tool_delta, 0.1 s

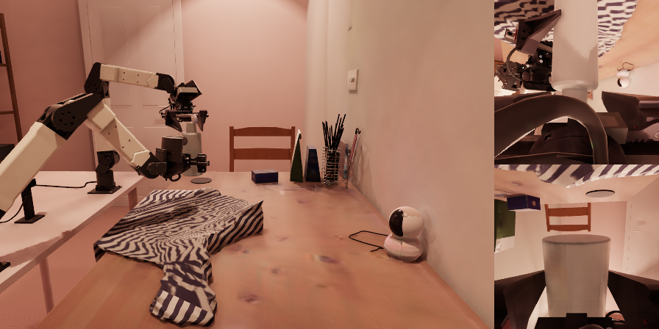R -188 239 1121, 21 11 97, -98 -1 21, 70. L -188 131 1127, 38 55 -75, 89 2 46, 71. Camera 394, 0 22 98, 100 1 0

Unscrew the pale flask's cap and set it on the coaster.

R500500500500500500459 L492499496499498502499
